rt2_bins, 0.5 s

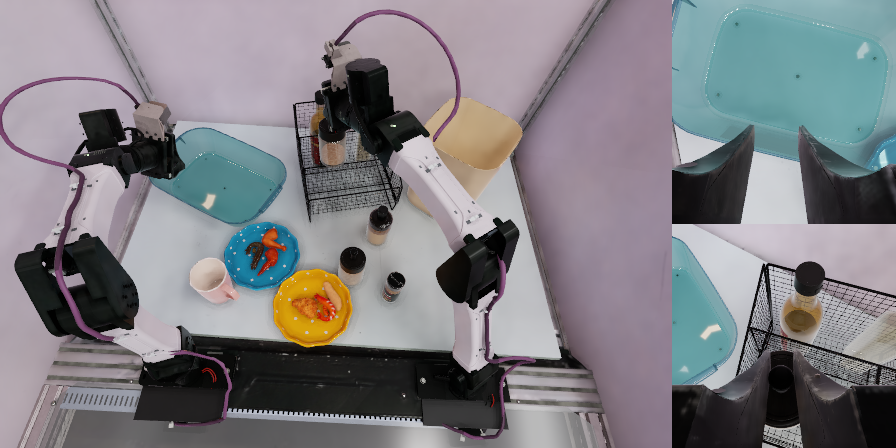R 498 19 329, 81 48 -34, 51 -86 1, 15. L 431 385 206, 78 -20 -59, -24 -97 1, 31. Camera -114 -8 864, 51 0 -86, 4 -100 2

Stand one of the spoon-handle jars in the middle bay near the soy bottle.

0 139 132 116 127 128 114 254 128 128 128 128 128 128 167
